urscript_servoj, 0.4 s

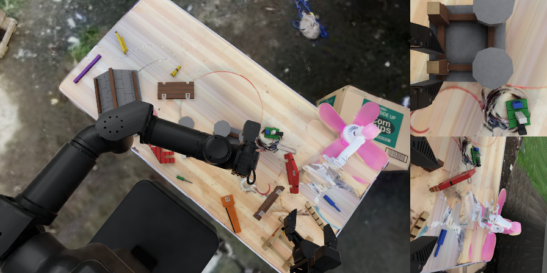R joints 5 -14 -21 -138 12 75 48, 473 -354 131, 76 19 -61, 23 -97 -2, 108. L joints -80 10 -95 -75 166 1 79, 476 -68 61, 0 0 -100, 34 -94 0, 45. Camera 342 -12 985, 14 11 -98, 62 -78 0
servoj([0.0879, -0.2418, -0.3734, -2.4080, 0.2012, 1.3077, 0.8413]) # right
rq_move(0) # right
servoj([-1.4045, 0.1701, -1.6627, -1.3089, 2.8992, 0.0251, 1.3857]) # left
rq_move(149) # left

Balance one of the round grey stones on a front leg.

servoj([-1.4369, 0.1756, -1.6433, -1.3003, 2.9238, 0.0486, 1.4129]) # left
rq_move(147) # left
